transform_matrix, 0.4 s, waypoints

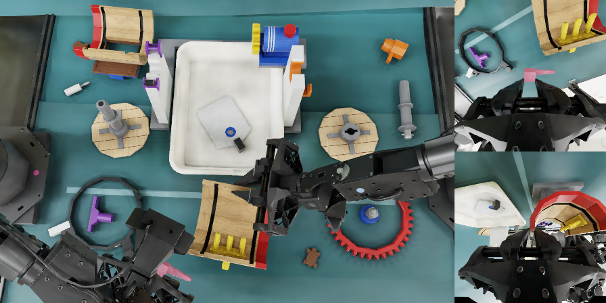R -29 -12 104, 10 70 -71, -99 16 2, 8. L -182 130 94, 19 -6 -98, -40 -91 -2, 25. Camera -176 0 785, 30 2 -95, 3 -100 -1
right matrix: -0.129 -0.987 0.100 -0.029 -0.700 0.162 0.695 -0.012 -0.702 0.020 -0.712 0.104; gripper: 0.008
left matrix: 0.895 -0.404 0.190 -0.182 -0.401 -0.914 -0.060 0.130 0.197 -0.022 -0.980 0.094; gripper: 0.025

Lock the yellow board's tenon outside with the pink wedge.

right matrix: -0.131 -0.987 0.099 -0.029 -0.700 0.162 0.695 -0.012 -0.702 0.022 -0.712 0.103; gripper: 0.000
left matrix: 0.969 -0.128 0.211 -0.169 -0.120 -0.992 -0.050 0.104 0.215 0.023 -0.976 0.073; gripper: 0.014
